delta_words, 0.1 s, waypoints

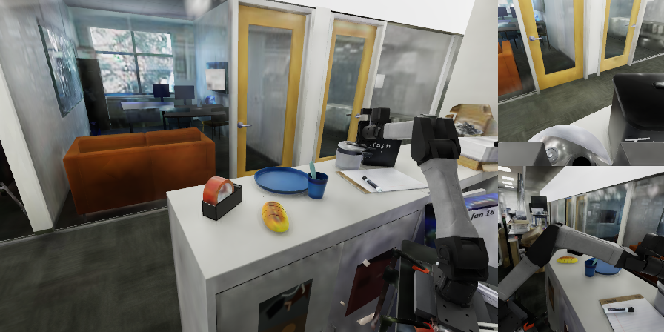R 527 299 1100, 4 24 97, 100 0 -4, 19. Camera 434, 1 37 93, 100 -2 0

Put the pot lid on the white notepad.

R right 30 up 25 near 32 tipaway 1 close 19
